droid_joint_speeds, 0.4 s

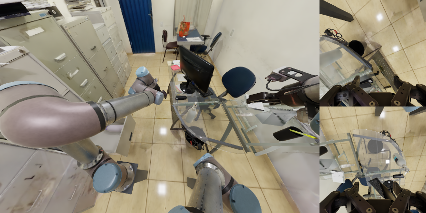R joints 44 -127 111 -95 -71 -40, 370 -369 433, 48 -2 -88, 3 100 -1, 87. L joints 65 -76 107 -141 -104 -2, 595 110 179, 20 -36 -91, 43 87 -25, 87. Camera 57 26 771, 58 12 -80, 13 -99 -5

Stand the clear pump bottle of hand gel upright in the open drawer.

[0.00, 0.00, 0.00, 0.00, 0.00, 0.00, 0.00, -0.47, -0.13, 0.06, -0.18, 0.02, 0.44, 0.00]
